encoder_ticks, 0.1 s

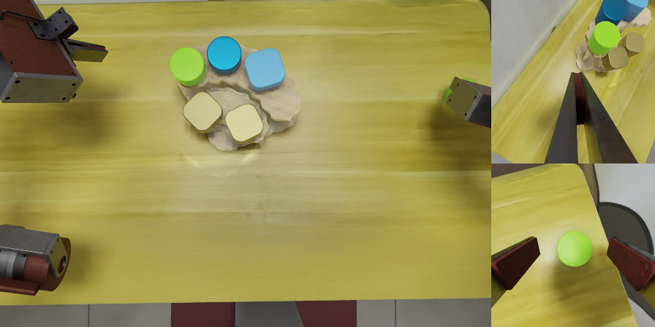R joints 13 96 -70 -91 60 33 137, 539 -363 73, 48 -13 -86, -26 -97 0, 77. L joints -124 -91 100 -105 -34 116 21, 558 276 201, 18 -47 -86, -81 -57 14, 0. Camera 377 50 742, 4 1 -100, 1 -100 -1
2195,3137,1250,1017,2730,2425,3611,77,640,1011,3190,857,1657,3372,2286,0

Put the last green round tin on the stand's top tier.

2171,3130,1254,1028,2703,2434,3625,73,640,1011,3190,857,1657,3372,2286,0
